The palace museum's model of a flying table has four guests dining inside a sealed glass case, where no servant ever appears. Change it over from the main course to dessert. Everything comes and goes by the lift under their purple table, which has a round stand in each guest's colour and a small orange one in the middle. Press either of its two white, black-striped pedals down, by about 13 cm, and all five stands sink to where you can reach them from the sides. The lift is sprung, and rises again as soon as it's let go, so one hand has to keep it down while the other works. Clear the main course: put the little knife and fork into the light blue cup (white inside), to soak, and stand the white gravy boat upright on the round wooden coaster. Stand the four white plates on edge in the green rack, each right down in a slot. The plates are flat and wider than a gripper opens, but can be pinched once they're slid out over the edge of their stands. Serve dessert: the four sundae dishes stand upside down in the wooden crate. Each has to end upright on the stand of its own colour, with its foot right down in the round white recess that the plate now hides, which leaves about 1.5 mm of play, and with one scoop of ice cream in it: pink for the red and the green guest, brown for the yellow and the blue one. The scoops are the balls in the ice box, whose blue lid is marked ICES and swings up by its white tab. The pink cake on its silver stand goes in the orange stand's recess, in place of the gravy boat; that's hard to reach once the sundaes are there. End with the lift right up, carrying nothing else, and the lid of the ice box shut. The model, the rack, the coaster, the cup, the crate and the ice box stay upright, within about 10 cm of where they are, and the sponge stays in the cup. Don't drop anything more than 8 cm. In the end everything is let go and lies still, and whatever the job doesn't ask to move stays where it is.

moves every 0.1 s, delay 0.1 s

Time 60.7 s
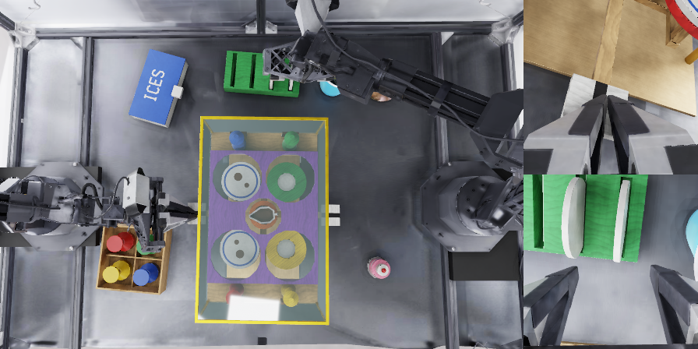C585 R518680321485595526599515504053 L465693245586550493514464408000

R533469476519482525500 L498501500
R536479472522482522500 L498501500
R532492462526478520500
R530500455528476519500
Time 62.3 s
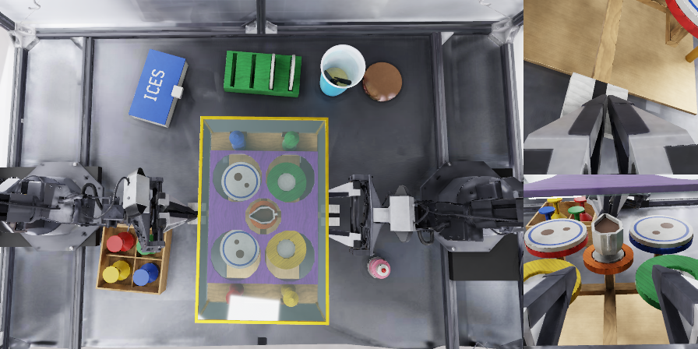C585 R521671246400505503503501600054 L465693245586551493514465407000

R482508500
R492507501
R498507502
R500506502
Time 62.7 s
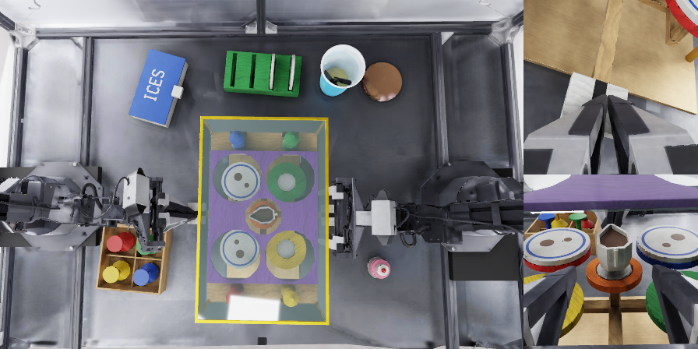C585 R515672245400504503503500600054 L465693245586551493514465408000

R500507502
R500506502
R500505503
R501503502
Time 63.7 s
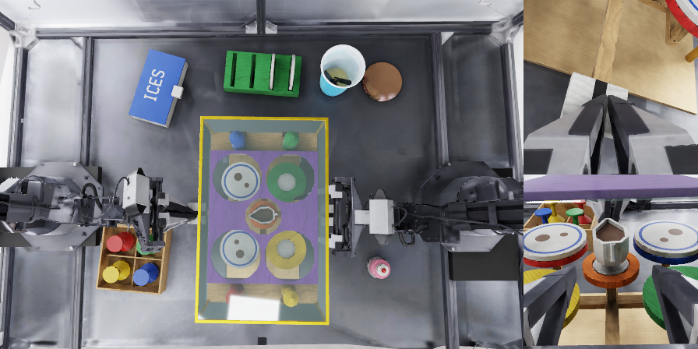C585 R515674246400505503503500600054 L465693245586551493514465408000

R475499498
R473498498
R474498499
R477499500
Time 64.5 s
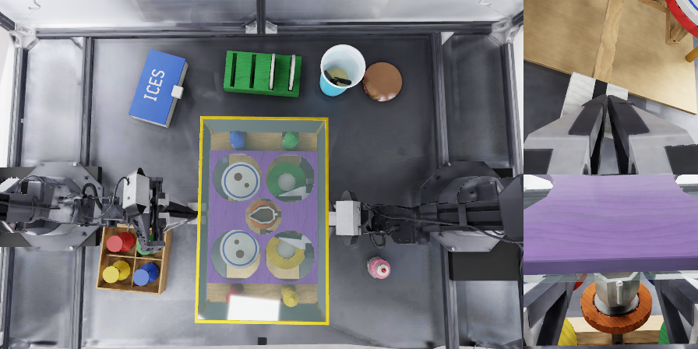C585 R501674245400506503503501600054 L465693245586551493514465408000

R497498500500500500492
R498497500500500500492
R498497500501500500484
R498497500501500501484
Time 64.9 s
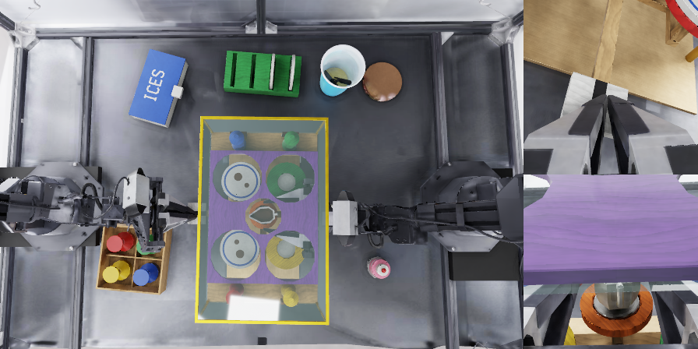C585 R500675245400507503503501600045 L465693245586551493514465408000

R498496500500500501484
R499496500500500501484
R500498500500500500484
R500498499500500501492
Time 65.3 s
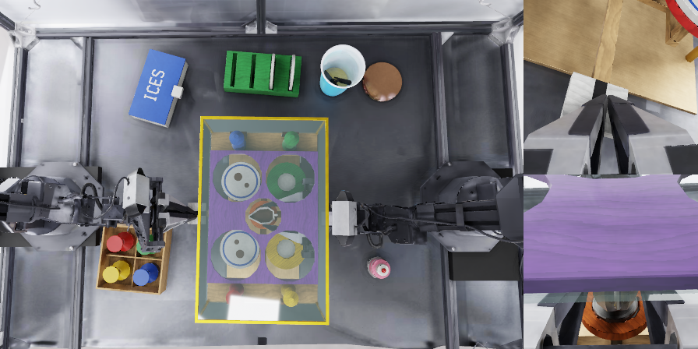C585 R500674245400507503503500600033 L465694245586551493514465408000

R500498499500500501492
R500498499500500501492
R500499500
hold
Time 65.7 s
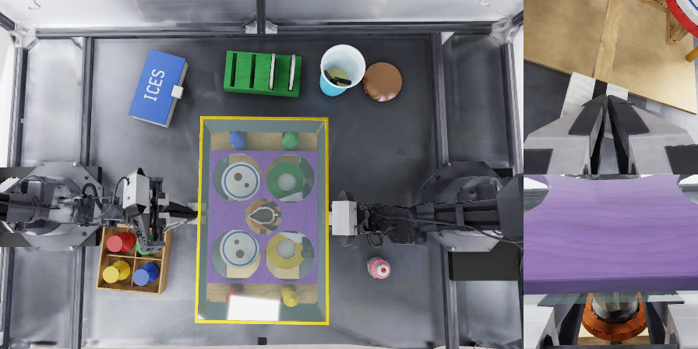C585 R500674245400506503503500600033 L465694245586551493514465408000

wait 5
R503494500
R505490500
R525492499
R544500500
R558504498
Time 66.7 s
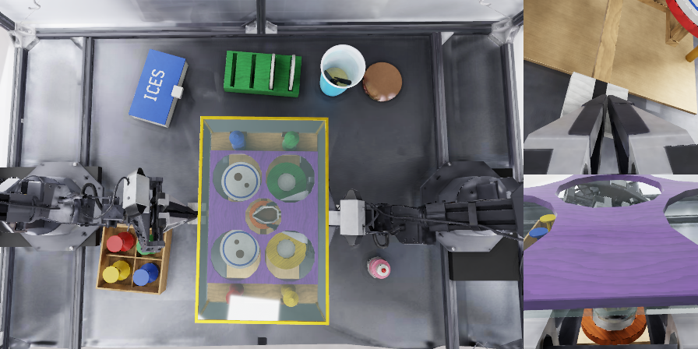C585 R504670246400504504504501600033 L465694245586551493514465408000

R562504498
R562506509500506497490
R560510521500513497490
R551516543500526496490
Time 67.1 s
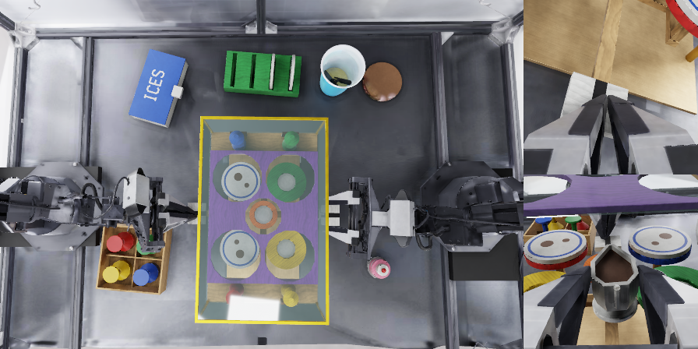C585 R524669247400503508508501600033 L465694245586551493514465408000

R543520562500537495490
R539522572500541495490
R540524575500541495490
R541524575500539494490
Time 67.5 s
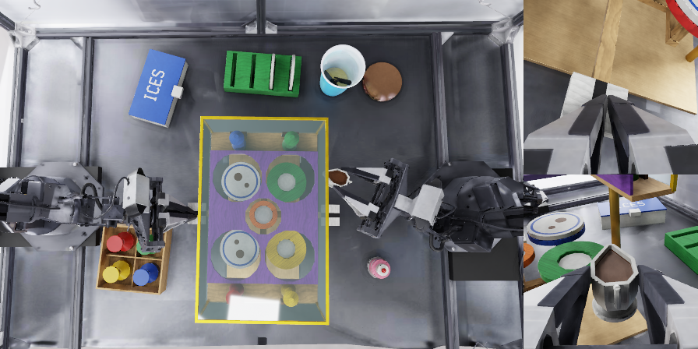C585 R538672266412504548548503588033 L465694245586551493514465408000

R543524576500539495490
R543524574499537496490
R542523571499535496490
R543524569499533497490
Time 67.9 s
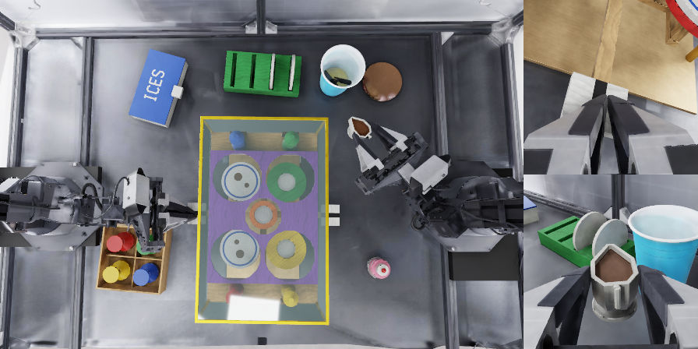C585 R552678292443507582582502557033 L465694245586551493514465408000

R544525568498531497490
R544525564498528497490
R543525561498526498490
R533528544498519498490
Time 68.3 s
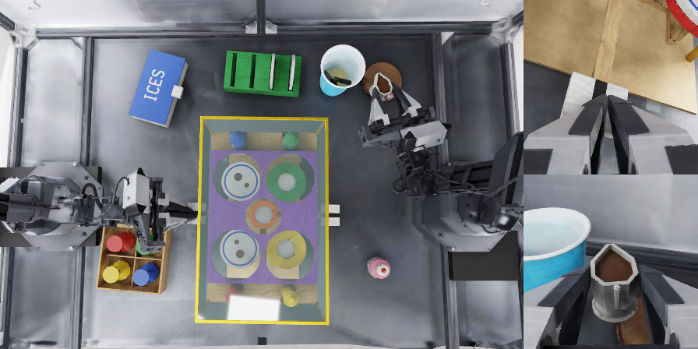C585 R566685316477507597597501523033 L465694245586551493514465408000

R524531529498513498490
R511532512498505498490
R507532503498502498490
R504522499
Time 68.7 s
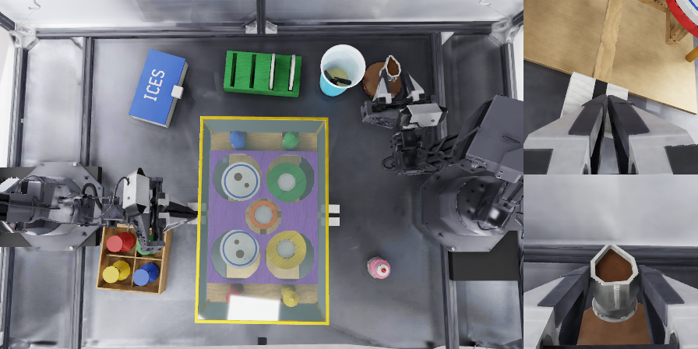C585 R573693326492508599600501508033 L465694245586551493514465408000

R505513498
R504507498
R505506498
R505506498
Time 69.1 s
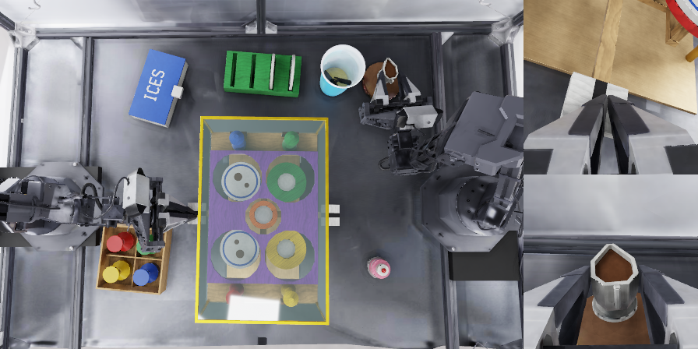C585 R573696326492508599600501508033 L465694245586551493514465408000

R505506498
R505505498
R504504499
R503503499
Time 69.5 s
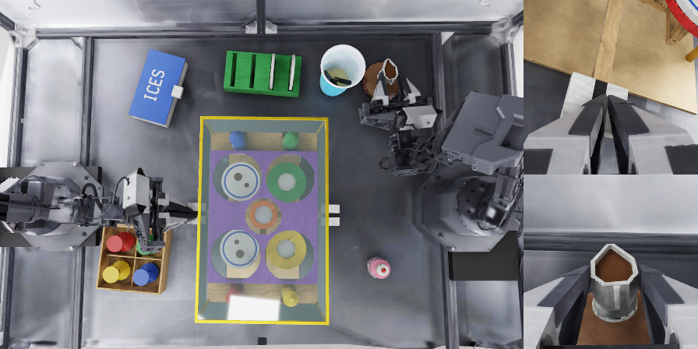C585 R573697326492508599600501508033 L465694245586551493514465408000

R503502499
R502501499
hold
hold
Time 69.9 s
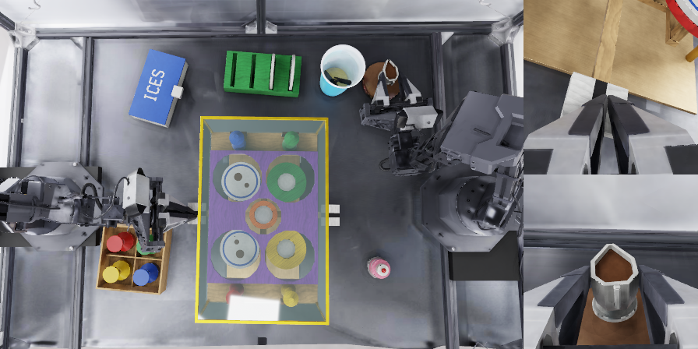C585 R574697326492509599600500508033 L465694245586551493514465408000

hold
R500502500500500500508
R500505500
R499507500
R499506501
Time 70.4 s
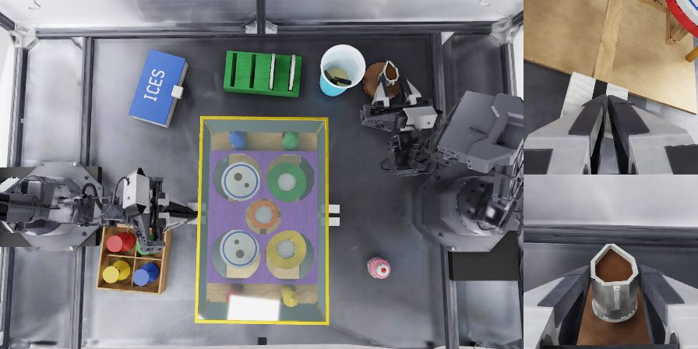C585 R574699326493510599600500508033 L465694245586551493514465408000

R498505501
R497504502
R497502502
R497500502
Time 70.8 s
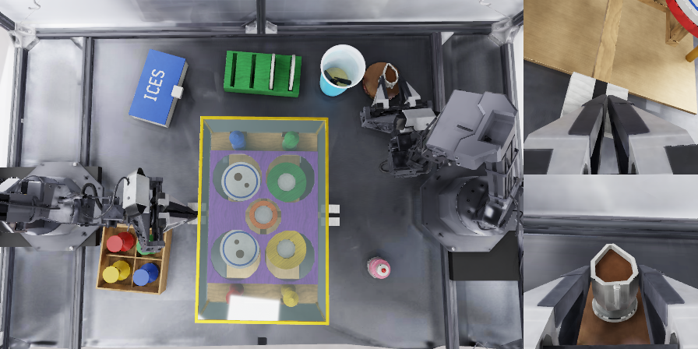C585 R575701325493511599600499508033 L465694245586551493514465408000

R497499502
R497498502
R497498502
R497498502
R497498502
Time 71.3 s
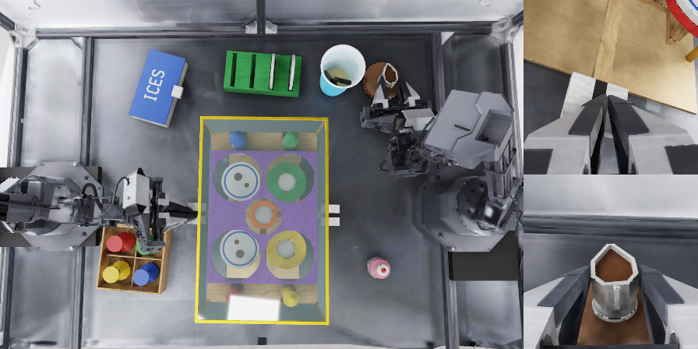C585 R575701325493510599600499508033 L465694245586551493514465408000

R498499501
hold
hold
hold
R500500500500500500523 L500488500500500498500
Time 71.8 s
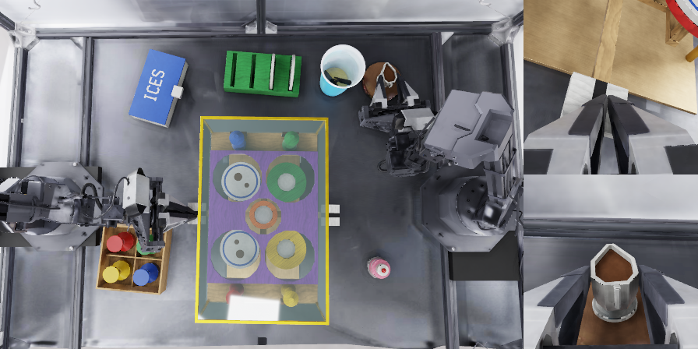C585 R574701326492509599600500508033 L465694245586551493514465408000

R500500500500500500523 L501475500500500496500
R500500500500500500514 L501463500499500495500
L502456499500500494500
L504452500500500493500
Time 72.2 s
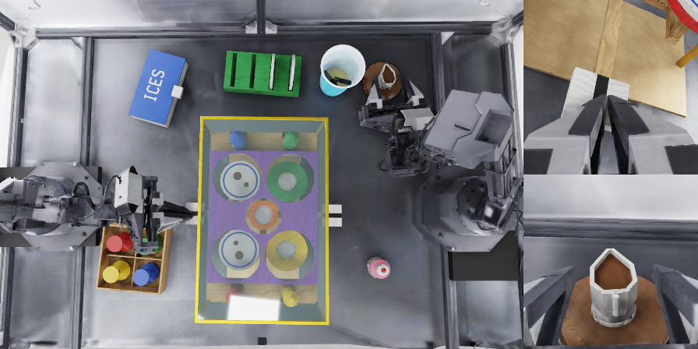C585 R574701326492509599600500508055 L463687246586550493514464408000

L506451499500501492500
R501495490 L507458499500501493500
R502491480 L507464499500500494500
R500479472 L506469500500500495500
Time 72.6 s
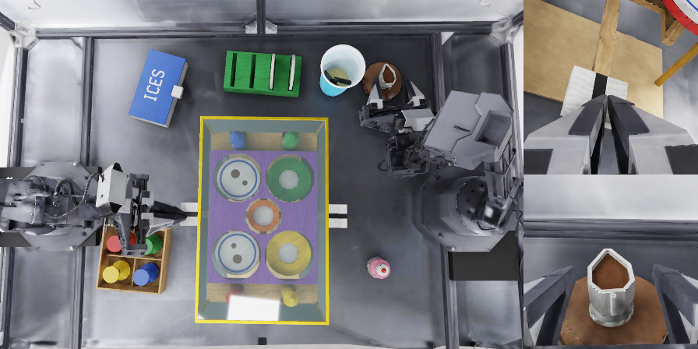C585 R574700324493509599600500507055 L463675245589545493511463408000

R502470470 L506470499500500495500
R487467466494487501495 L499467499500501496500
R471469462488476503495 L492463499500501496500
R457472456484465506495 L495463484486501490538
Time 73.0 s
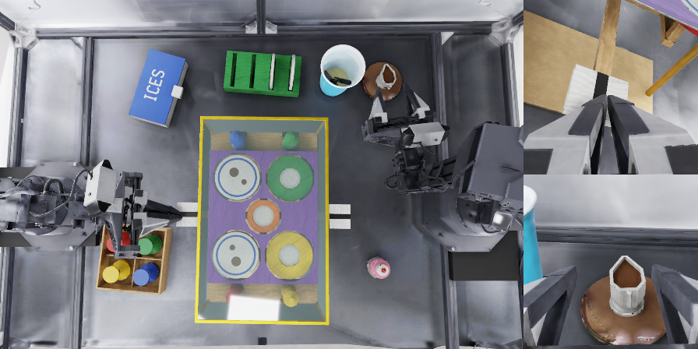C585 R570690314484512598599503515053 L462668245590544492511462408000

R450475452483459508495 L502465470472500485538
R451473446486456508495 L509475460461498483528
R454470443489456507495 L511486460458497484509
R460468438493457504495 L511499469457490487500
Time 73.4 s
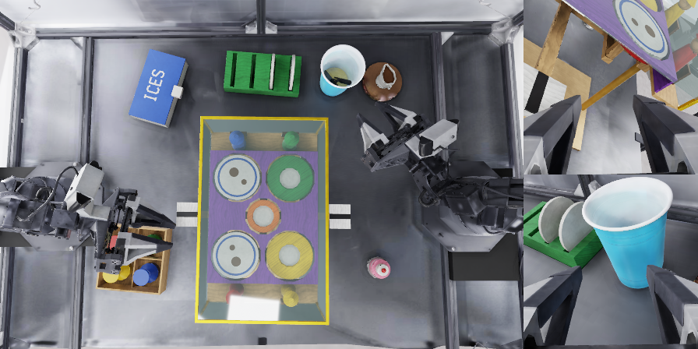C585 R553680298439524576579521557046 L461659235595526482506430428037

R466468436497458502495 L509507476458486489500
R473471431502459497495 L505515485461482490500
R478474429506459492495 L503520492465479490500
R482476426511460487495 L510520497473481491500
